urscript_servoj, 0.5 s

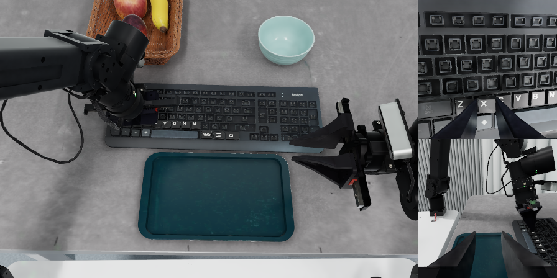R joints 2 91 12 78 -87 -1, 205 -128 156, 2 100 0, 100 -2 -2, 24. L joints -26 105 64 -31 4 -23, 338 125 30, 22 -19 -96, -7 -98 18, 14. Camera -33 5 623, 48 0 -87, -1 -100 0
servoj([0.0336, 1.5878, 0.2052, 1.3678, -1.5242, -0.0190]) # right
rq_move(187) # right
servoj([-0.4596, 1.8261, 1.1170, -0.5472, 0.0774, -0.4040]) # left
rq_move(213) # left

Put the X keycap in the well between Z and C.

rq_move(189) # right
servoj([-0.4516, 1.8114, 1.0955, -0.5384, 0.0778, -0.3969]) # left
rq_move(232) # left
